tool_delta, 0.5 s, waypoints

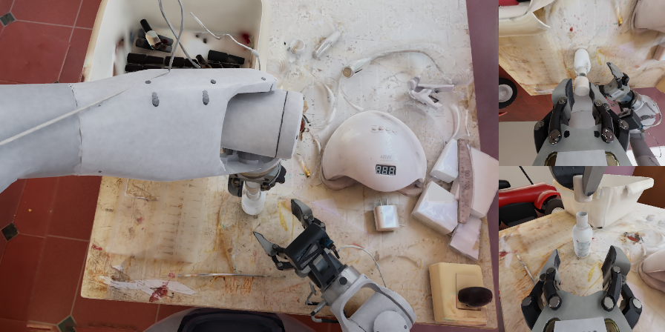R 43 785 167, -67 11 73, 74 0 68, 81. L 6 703 208, 0 100 0, 99 0 -15, 28. Camera 853, 0 95 32, 100 0 0

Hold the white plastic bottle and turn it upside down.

R496501505498500500499 L500500500500500500472
